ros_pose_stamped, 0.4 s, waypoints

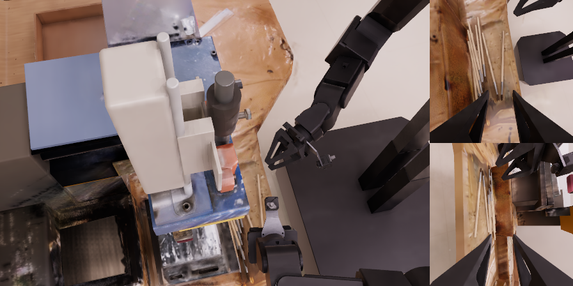R 382 23 81, 85 45 -26, 31 -5 95, 37. L 440 188 74, -7 -51 -86, -99 15 -1, 42. Camera 602 386 1019, -9 -43 -90, -98 21 0
right_pose: {position: {x: 0.3823, y: 0.0234, z: 0.0812}, orientation: {x: 0.473, y: 0.636, z: 0.550, w: 0.262}}
right_gripper: {position: 0.0374}
left_pose: {position: {x: 0.4399, y: 0.1878, z: 0.0745}, orientation: {x: 0.628, y: -0.732, z: 0.176, w: 0.198}}
left_gripper: {position: 0.0415}

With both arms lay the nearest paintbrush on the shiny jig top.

right_pose: {position: {x: 0.3835, y: 0.0234, z: 0.0809}, orientation: {x: 0.473, y: 0.636, z: 0.549, w: 0.263}}
left_pose: {position: {x: 0.4362, y: 0.1807, z: 0.0613}, orientation: {x: 0.628, y: -0.740, z: 0.158, w: 0.182}}
left_gripper: {position: 0.0332}
